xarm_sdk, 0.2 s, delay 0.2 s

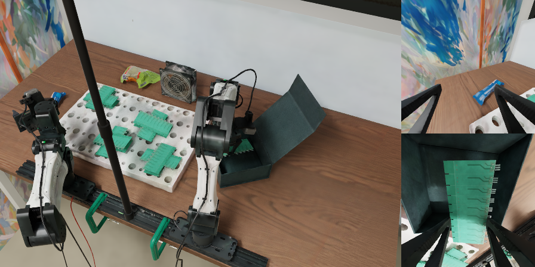R 310 -206 107, -4 -14 -99, -74 -66 12, 59. L 121 445 207, 36 93 -6, 93 -36 -6, 91. Camera -445 -429 1050, 61 26 -75, 40 -92 1
right.set_servo_cartesian([310.3, -206.3, 106.6, 173.0, -4.2, -47.9])
right.set_gripper_position(556)
left.set_servo_cartesian([121.2, 444.7, 207.2, -135.1, -84.9, 23.9])
left.set_gripper_position(847)

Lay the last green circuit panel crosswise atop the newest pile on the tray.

right.set_servo_cartesian([302.1, -168.7, 126.8, 176.3, -1.6, -25.4])
right.set_gripper_position(451)
left.set_servo_cartesian([121.2, 444.7, 207.2, -135.4, -85.0, 24.2])
left.set_gripper_position(850)
